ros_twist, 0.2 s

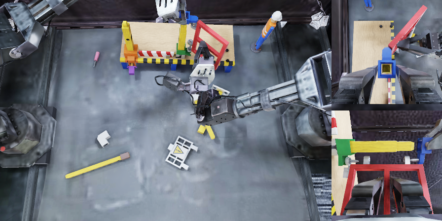R 219 -98 177, 100 0 1, -1 -1 100, 9. L 259 -42 257, -4 -49 -87, -100 7 0, 27. Camera -177 20 787, 31 -1 -95, -3 -100 0

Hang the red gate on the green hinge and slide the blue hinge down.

right_twist: {linear: {x: 0.000, y: 0.000, z: -0.009}, angular: {x: 0.00, y: 0.00, z: 0.00}}
right_gripper: {position: 0.000}
left_twist: {linear: {x: 0.000, y: -0.001, z: 0.002}, angular: {x: 0.00, y: 0.00, z: 0.00}}
left_gripper: {position: 0.000}
